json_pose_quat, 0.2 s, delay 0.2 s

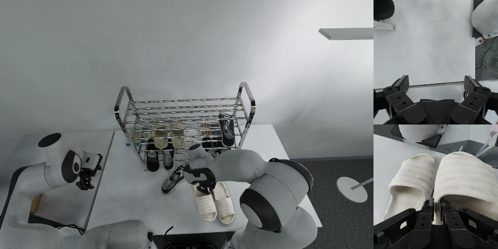R 243 -126 121, -46 -28 -84, -41 91 -8, 9. L 244 452 368, 1 -3 -100, -100 6 -1, 85. Camera -81 -4 1135, 65 1 -76, -1 -100 -2
{"right": {"position": [0.243, -0.126, 0.121], "rotation": [0.265, 0.190, -0.941, 0.095], "gripper": 0.009}, "left": {"position": [0.244, 0.452, 0.368], "rotation": [0.006, 0.686, -0.728, 0.014], "gripper": 0.085}}

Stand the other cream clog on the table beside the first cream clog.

{"right": {"position": [0.231, -0.135, 0.076], "rotation": [0.270, 0.085, -0.958, 0.052], "gripper": 0.000}, "left": {"rotation": [0.007, 0.686, -0.727, 0.014]}}
